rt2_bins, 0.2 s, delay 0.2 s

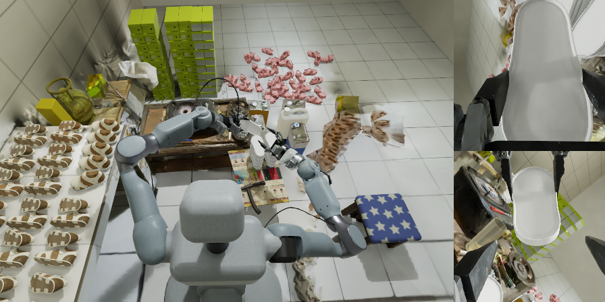R 592 -229 569, 73 68 3, 39 -46 80, 86. L 644 -141 589, 32 -74 -59, -40 45 -80, 66. Camera -166 -37 1580, 55 0 -84, -2 -100 -1

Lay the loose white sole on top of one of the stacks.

0 134 135 128 128 128 128 39 128 128 128 128 128 128 107
